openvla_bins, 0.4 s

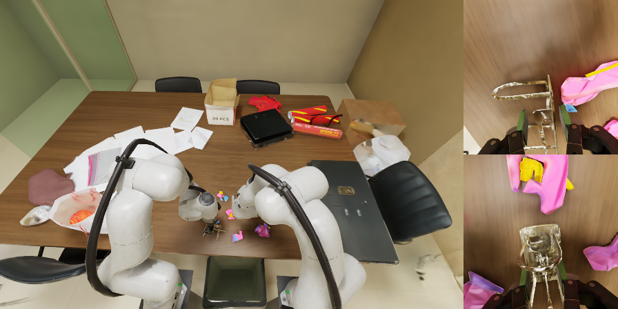R 118 348 1209, 2 64 77, -11 -76 64, 39. L -109 415 1149, 1 64 77, 26 -74 61, 46. Camera 1187, -1 -64 -77

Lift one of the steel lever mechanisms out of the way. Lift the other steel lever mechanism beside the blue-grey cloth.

128 130 130 128 127 129 0 127 127 128 128 129 128 0
